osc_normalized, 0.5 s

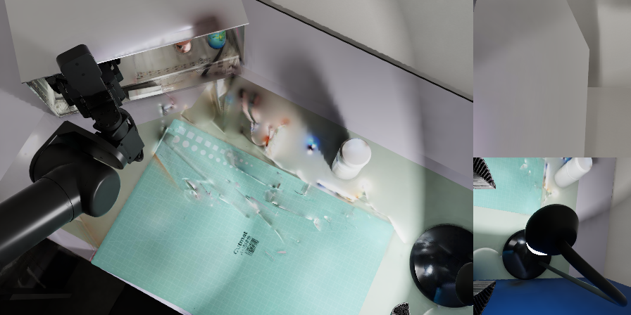R 260 -243 193, 54 4 -84, 11 -99 3, 105. L 404 482 83, 50 79 -34, 84 -54 -1, 77. Camera 164 22 941, 22 12 -97, 47 -88 0

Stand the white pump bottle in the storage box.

[0.000, 0.000, 0.000, 0.000, 0.000, 0.000, -1.00, 0.001, 0.000, 0.001, 0.001, -0.001, 0.007, -0.75]
